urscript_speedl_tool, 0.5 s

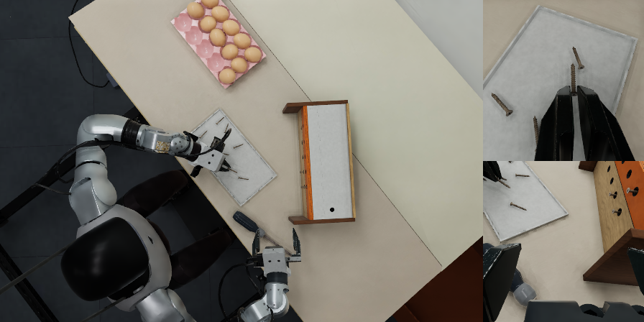R 85 1109 -136, 2 49 87, 99 -16 7, 82. L -40 1183 28, 73 59 -34, -42 0 -91, 5. Camera 1221, 0 100 4, 100 0 0

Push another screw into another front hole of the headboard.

speedl(in_tool([0.000, 0.000, 0.000, 0.00, 0.00, 0.00]), a=5) # right
rq_move(0) # right
speedl(in_tool([0.104, -0.033, 0.058, 0.29, 0.07, -0.19]), a=5) # left
rq_move(255) # left
